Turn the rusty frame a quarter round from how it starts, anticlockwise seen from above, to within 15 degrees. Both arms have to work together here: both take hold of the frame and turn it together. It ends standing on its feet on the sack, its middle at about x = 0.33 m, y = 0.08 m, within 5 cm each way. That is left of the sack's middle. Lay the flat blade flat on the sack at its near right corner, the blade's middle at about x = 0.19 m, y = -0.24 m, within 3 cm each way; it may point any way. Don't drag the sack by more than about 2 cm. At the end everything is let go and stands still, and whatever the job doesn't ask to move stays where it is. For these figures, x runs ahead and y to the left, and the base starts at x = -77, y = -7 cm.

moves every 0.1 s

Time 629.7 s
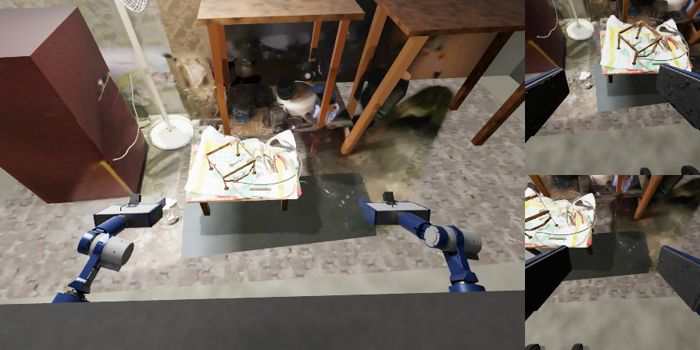C553 R596688367499569572600500502086e602635239 L403685362498567574600499504086e402635233 E500552

L507501503499501499500e501500504 B500500499
L527504510498505498500e504500515
L552504519497510496500e508499529
L577502526495516495500e512496544
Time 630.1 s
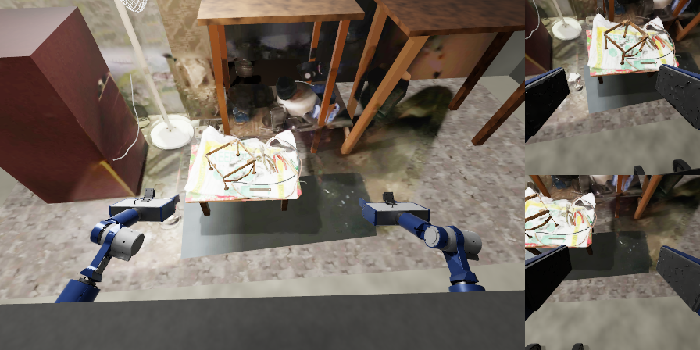C552 R596688367499569572600500502086e602635239 L418686369509569572600494493086e404634242 E500552

L595496528494521495500e515492556
L603488525493524496500e517485562
L608480520494527499500e519477567
L603473513495528502500e520470567
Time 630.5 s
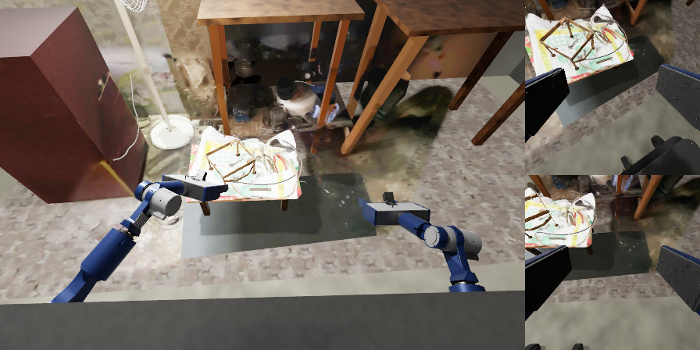C552 R596688367499569572600500502086e602635239 L462681379536574556590488458086e410627267 E500552

L588470505496528505500e520464563
L574468500497527508500e520458558
L555471497498524510500e518456550
L538473496499521510500e516457541
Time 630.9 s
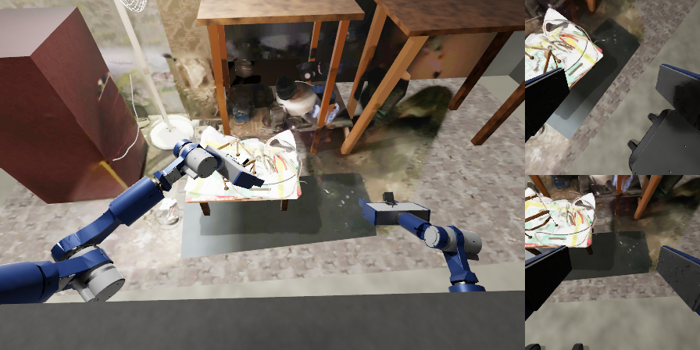C552 R596688367499569572600500502086e602635239 L492669379545581536568494427086e417611290 E500552

L523477497500517510500e514462531
L512484499500512508500e511470522
L506490500500506505500e507481513
L501496500500502503500e503492505
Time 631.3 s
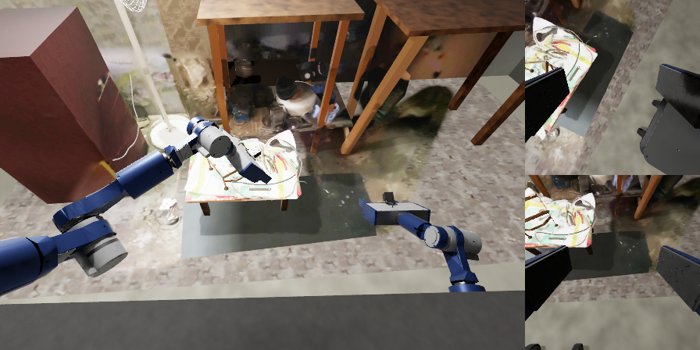C552 R596688367499569572600500502086e602635239 L497662379542585530557500418086e421600299 E500552

hold
L498501500
hold
L499502499
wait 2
R498501500499500501500e499500501
R491505498498501503500e496500503
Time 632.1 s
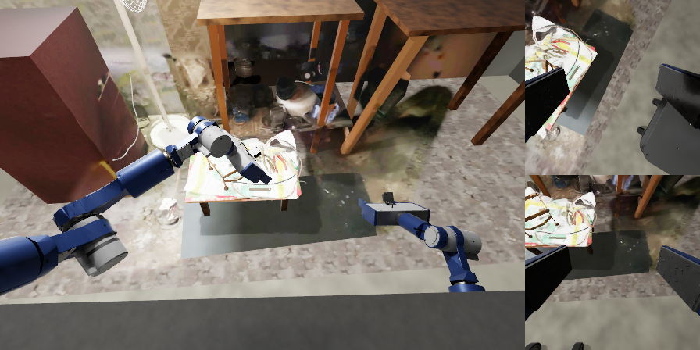C552 R595688367498570572600501502086e601635239 L497663379542586529557501418086e421600299 E500552

R482510496495503505500e491501506
R473513495492504508500e486501510
R465514494491506510500e483500513
R457515491489507511500e480499515
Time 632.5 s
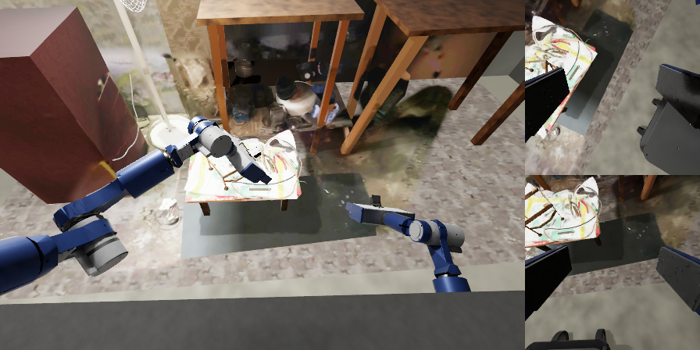C552 R583694363495578563599513493086e595635243 L497663379542586529557501418086e421600299 E500552

R451514489487507512500e476498518
R448510487486509511500e474497520
R444506485484510510500e472495522
R443500483484511509500e470493523
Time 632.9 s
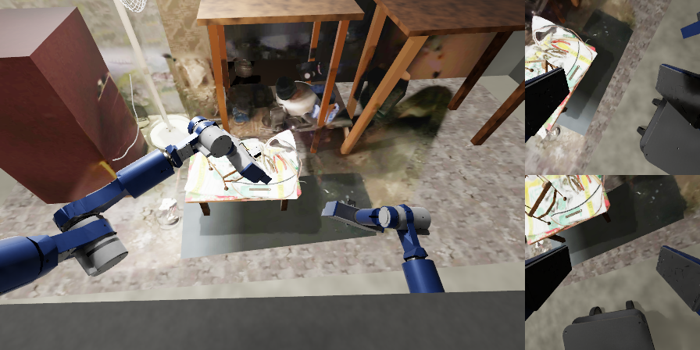C552 R561699356490589545593524474086e584633251 L497663379542586529557501418086e421600299 E500552

R444494482485512508500e469490522
R448489481485512505500e469488522
R450483481485513503500e468486524
R455477481487513501500e469484522
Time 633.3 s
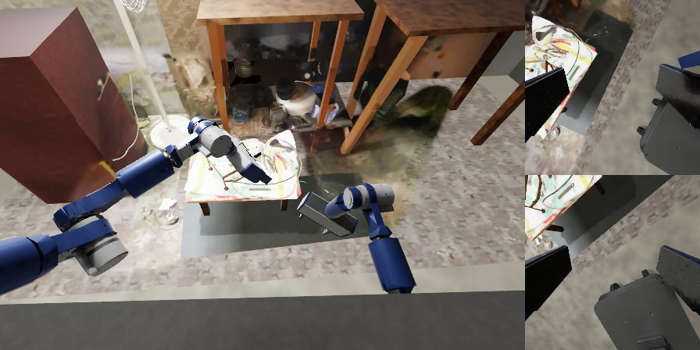C552 R539694347491596525584521451086e570628260 L497663379542586529557501418086e421600299 E500552

R461472481489514499500e471483520
R467469482490514496500e472481519
R474467484493514495500e474481517
R478465485495514495500e476481514
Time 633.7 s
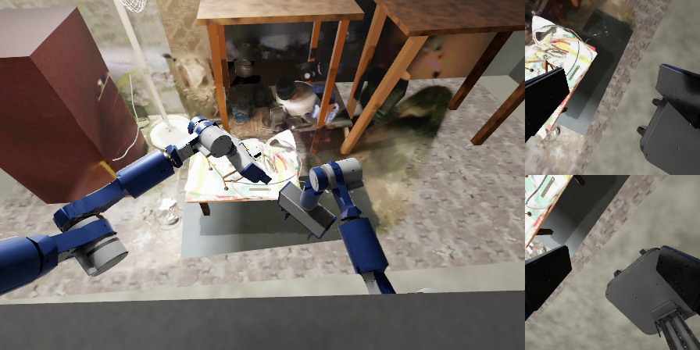C552 R526680338501599513572509431086e559621267 L497663379542586529557501418086e421600299 E500552

R483467487496513494500e478482512
R486468489498512494500e480482511
R489471490499510495500e484485508
R493476492499508495500e488488507
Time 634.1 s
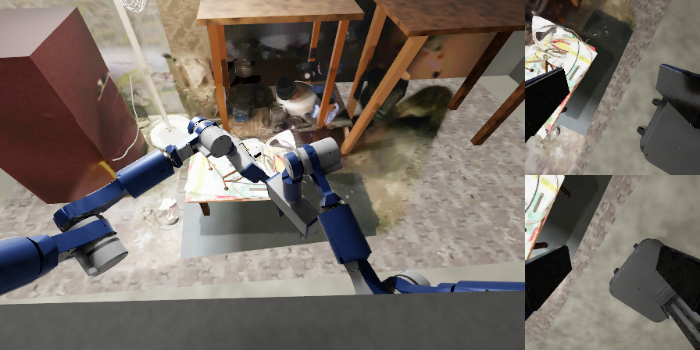C552 R521668333511599509560501420086e551614271 L497663379542586529557501418086e421600299 E500552

R495482494500506496500e491491505
R497490497500504498500e495495502
R499496499e498498500
hold
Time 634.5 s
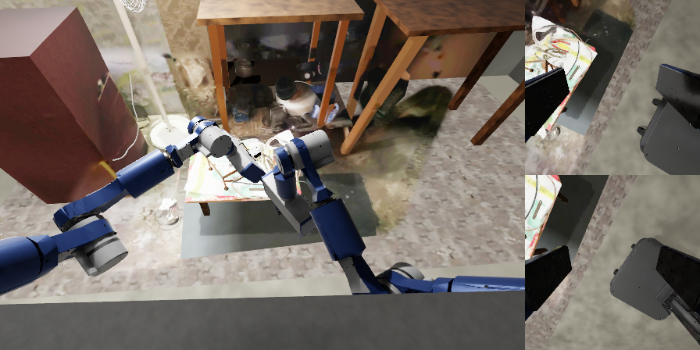C552 R520664332514599508556499417086e549612272 L497663379542586529557501418086e421600299 E500552

hold
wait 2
R500507500e501508499 L500507500e500507500
R500514500e501515499 L500514500e500514500
R500518500e500519499 L500518500e500518500
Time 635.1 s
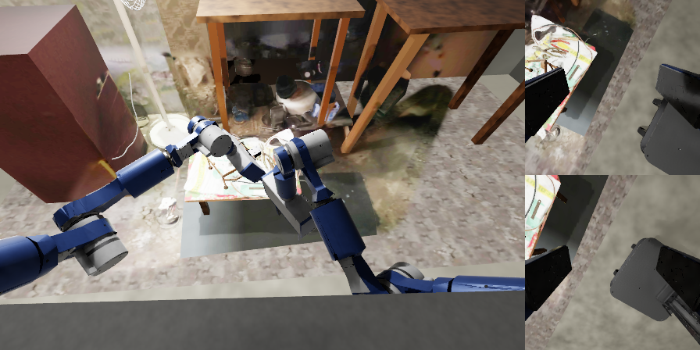C553 R520664332514599508556499417086e549612272 L497662379542586529557501418086e421600299 E500552

R500519500e500519499 L500518500e500518500
R500519500e501519499 L500518500e500517500
R500518500e501519499 L500518500e500517500
R501518500e501519499 L500518500e500518500
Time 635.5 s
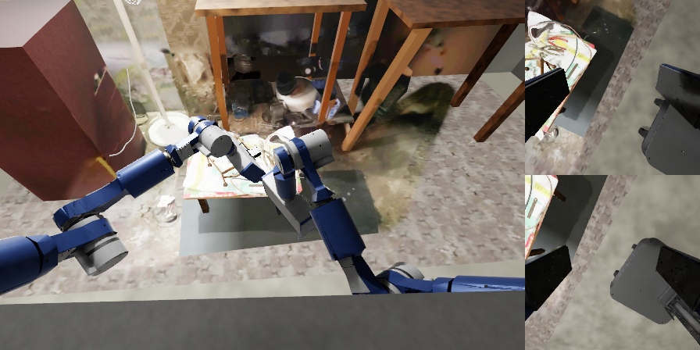C553 R520664332514599508556499417086e549612272 L497663379542586529557501418086e421600299 E500552

R500518500e500519499 L500518500e500518500
R500518500e500519499 L500518500e500518500
R500518500e501519499 L500518500e500518500
R500518500e501519499 L500518500e500518500
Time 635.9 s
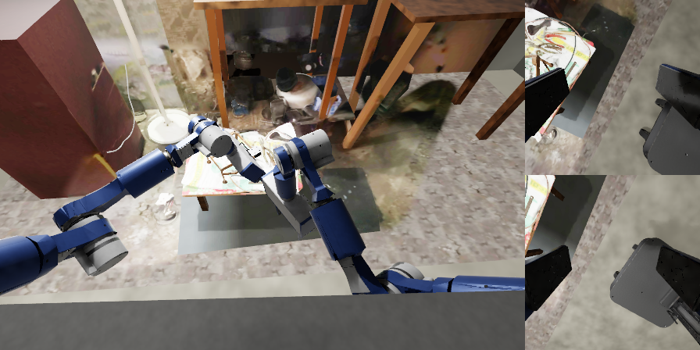C553 R520664332514599508556499417086e549612272 L497663379542586529557501418086e421600299 E500552

R500518500e501519499 L500518500e501518500
R500518500e501519499 L500519500e501518500
R500518500e500519499 L500519500e500518500
R500518500e500519499 L500518500e500518500
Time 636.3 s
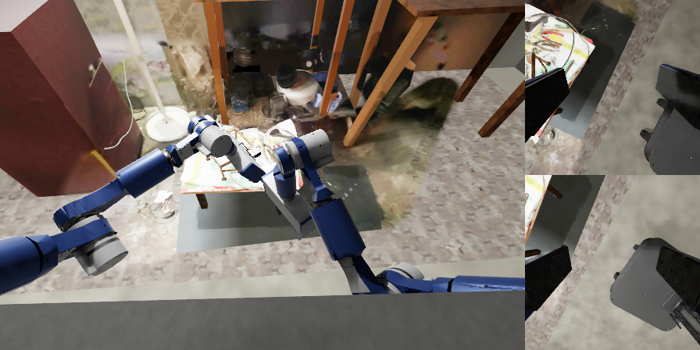C553 R520664332515599508556499417086e549612272 L497663379542586529557501418086e421600299 E500552

R500518500e501519499 L500518500e500517500
R500518500e501519499 L500518500e500517500
R500518500e500519499 L500518501e501518500
R500519500e500519499 L500518500e501518500
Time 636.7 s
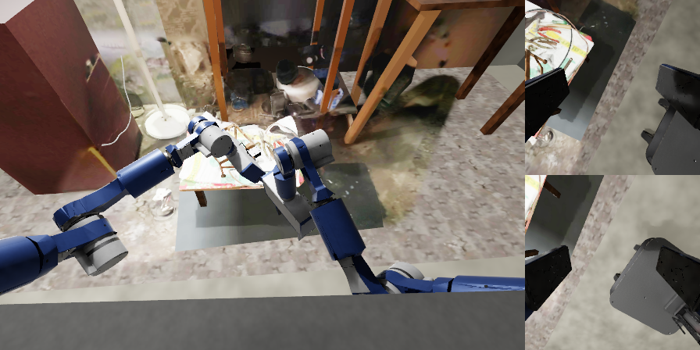C553 R520664332515599508556499417086e549612272 L497663379541586529557501418086e421600299 E500552

R500519500e501519499 L500518500e500518500
R500518500e501519499 L500518500e500517500
R500518500e501519499 L500518500e500518500
R500518500e500519499 L500518500e500518500
